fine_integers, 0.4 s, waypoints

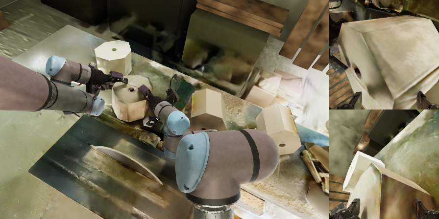R 684 156 91, 68 60 -43, -6 -54 -84, 88. L 703 274 99, 48 -66 -58, 2 67 -75, 88. Camera 18 -4 868, 62 5 -78, 22 -97 11
68389,15566,9102,-20488,4950,-7600,8760,70304,27406,9933,-2583,24341,-10954,8760

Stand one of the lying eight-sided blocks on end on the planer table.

68353,15553,9150,-20502,4966,-7608,8760,70258,26918,9935,-2584,24346,-10955,8760
